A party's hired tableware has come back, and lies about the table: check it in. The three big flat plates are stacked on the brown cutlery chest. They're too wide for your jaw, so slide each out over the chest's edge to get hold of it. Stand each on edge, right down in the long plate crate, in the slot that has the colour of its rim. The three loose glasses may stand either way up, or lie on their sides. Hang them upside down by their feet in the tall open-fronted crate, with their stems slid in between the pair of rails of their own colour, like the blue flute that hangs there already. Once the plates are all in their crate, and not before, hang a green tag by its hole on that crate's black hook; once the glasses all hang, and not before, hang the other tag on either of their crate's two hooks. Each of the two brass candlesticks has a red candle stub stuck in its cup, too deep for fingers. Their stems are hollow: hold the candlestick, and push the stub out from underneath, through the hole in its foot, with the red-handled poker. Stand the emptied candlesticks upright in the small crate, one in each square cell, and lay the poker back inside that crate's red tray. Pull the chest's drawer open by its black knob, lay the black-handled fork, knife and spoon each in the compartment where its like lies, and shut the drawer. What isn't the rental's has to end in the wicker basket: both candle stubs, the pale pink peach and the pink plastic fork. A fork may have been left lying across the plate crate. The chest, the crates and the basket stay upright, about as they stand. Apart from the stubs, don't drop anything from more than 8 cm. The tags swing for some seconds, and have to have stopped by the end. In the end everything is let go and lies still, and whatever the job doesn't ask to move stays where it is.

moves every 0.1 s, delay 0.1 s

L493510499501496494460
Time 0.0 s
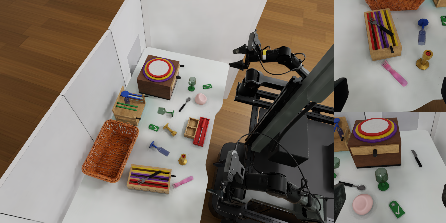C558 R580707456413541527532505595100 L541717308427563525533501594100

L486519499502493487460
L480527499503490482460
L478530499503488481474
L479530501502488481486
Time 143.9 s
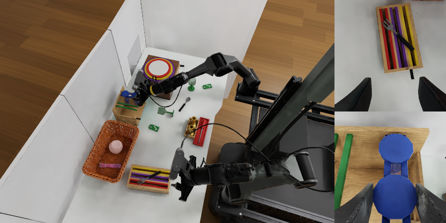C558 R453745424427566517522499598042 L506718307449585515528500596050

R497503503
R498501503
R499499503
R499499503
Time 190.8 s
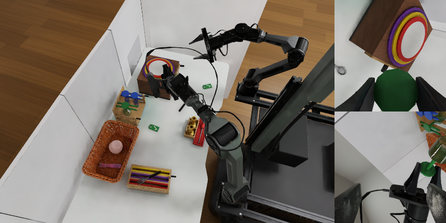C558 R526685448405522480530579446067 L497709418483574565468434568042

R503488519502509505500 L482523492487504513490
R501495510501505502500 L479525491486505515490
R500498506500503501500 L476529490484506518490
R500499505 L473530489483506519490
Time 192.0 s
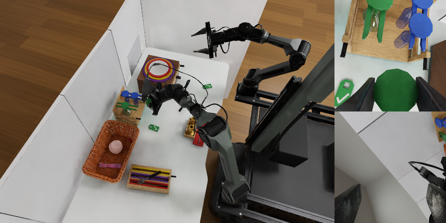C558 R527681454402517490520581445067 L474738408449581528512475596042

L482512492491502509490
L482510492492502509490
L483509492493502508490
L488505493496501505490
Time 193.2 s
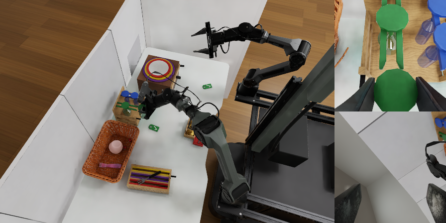C558 R527681454402517490520581445067 L464745404436575518523497597042

L494495497
L495495498
L495495498
L495495498
L496496498
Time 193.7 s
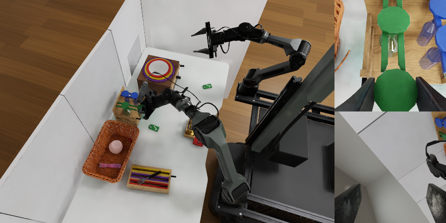C558 R527681454402517490520581445067 L463745404435574518523497597042

L497497498
L498499498
hold
hold
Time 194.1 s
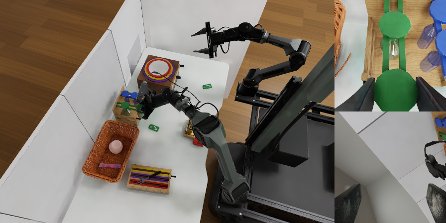C558 R527681454402517490520581445067 L462744404435574517523497597042

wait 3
L499500500
L496500501
L496501501
L496502501
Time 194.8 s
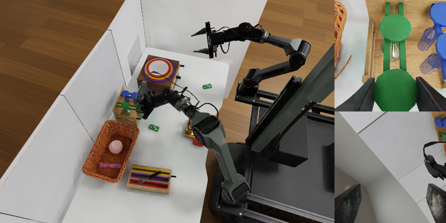C558 R527681454402517490520581445067 L461744404434573518523497597042

L496503500
L496503500
L493503501
L491503501
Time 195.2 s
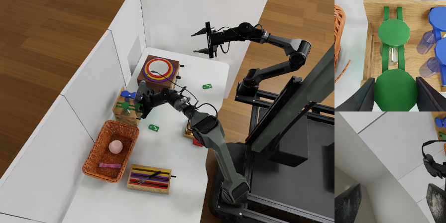C558 R527681454402517490520581445067 L459743405434573518523497597042

L489503502
L489503502
L489504502
L490504502
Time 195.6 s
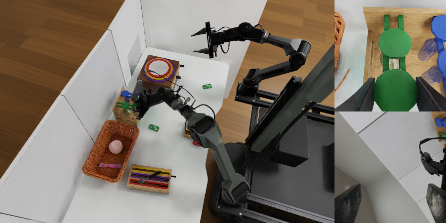C558 R527681454402517490520581445067 L455743405434573517522497597042

L491505502
L495504502
L496506501
L496507501
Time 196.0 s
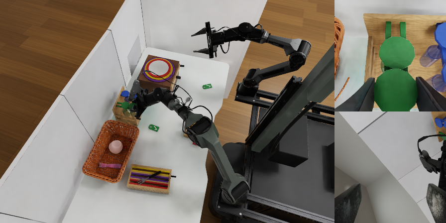C558 R527681454402517490520581445067 L452744406434573517522497597042

L495508502
L496507502
L497505501
L499504500
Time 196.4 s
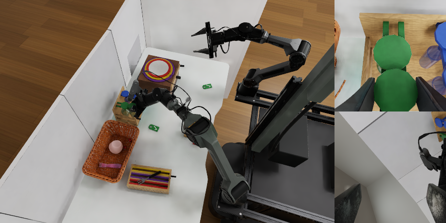C558 R527681454402517490520581445067 L451746407434573517523497597042

L500503500
L501502500
L501502500
L501502500
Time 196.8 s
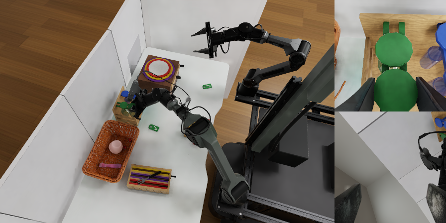C558 R527681454402517490520581445067 L451746407434573517523497597042

L500502500
hold
hold
hold
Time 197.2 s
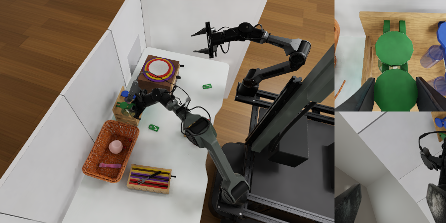C558 R527681454402517490520581445067 L451747407435574517523497597042

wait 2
L500500500501500500514
L500500500501500500514
L500500500500500500512
hold
